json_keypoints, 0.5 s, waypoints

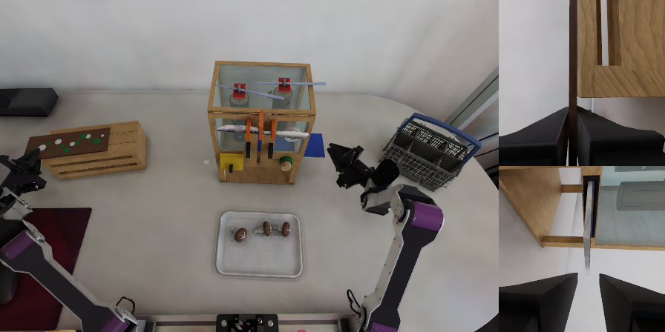R 517 -284 123, 78 62 0, -1 1 100, 25. L 517 691 109, 99 -16 0, 0 0 -100, 6. Camera 5 1 848, 52 -1 -85, -1 -100 1
{"right": {"points": [423.1, -358.5, 122.7, 517.3, -284.1, 100.4, 516.9, -283.8, 145.5]}, "left": {"points": [398.7, 710.4, 109.0, 517.2, 691.4, 96.3, 517.2, 691.4, 122.2]}}

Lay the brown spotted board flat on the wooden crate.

{"right": {"points": [420.6, -349.7, 120.4, 515.3, -275.9, 111.0, 515.1, -275.9, 131.0]}, "left": {"points": [396.7, 711.9, 109.3, 515.2, 693.5, 84.4, 515.2, 693.4, 134.1]}}
